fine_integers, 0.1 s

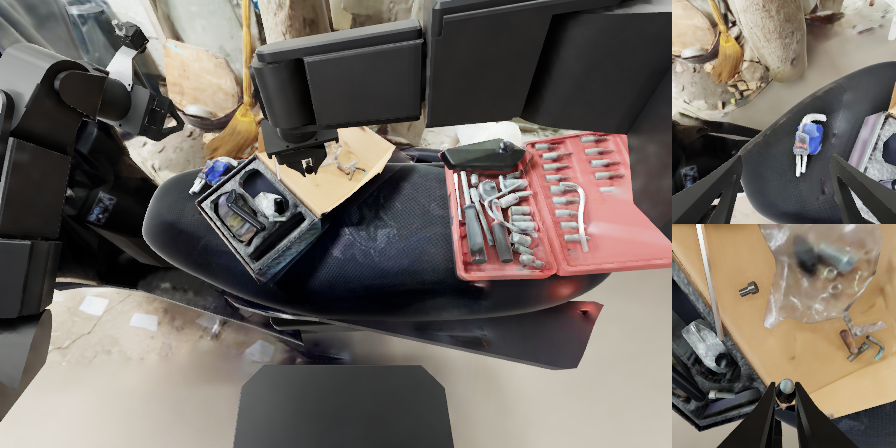R 546 70 128, 4 -8 -100, 23 -97 9, 15. L 632 325 159, 57 -17 -80, -40 -91 -9, 68. Base. Camera 219 27 512, 50 0 -87, 0 -100 1
54649,7029,12788,30336,3634,399,1478,63199,32469,15910,28734,-6450,9677,6850,0,0,0

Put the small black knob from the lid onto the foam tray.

52294,9228,12763,30045,3573,707,932,63196,32468,15906,28743,-6455,9672,7006,0,0,1
